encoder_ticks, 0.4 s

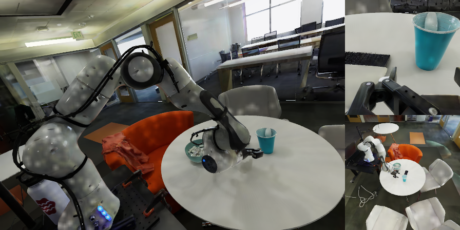R joints -14 54 -11 -105 151 128 16, 691 -234 80, 93 2 -37, 3 -100 1, 85. Camera 46 -581 625, 52 77 -37, 74 -62 -26
1888,2665,1924,850,3766,3505,2234,85

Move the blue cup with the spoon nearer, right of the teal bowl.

1874,2667,1938,864,3769,3526,2239,85
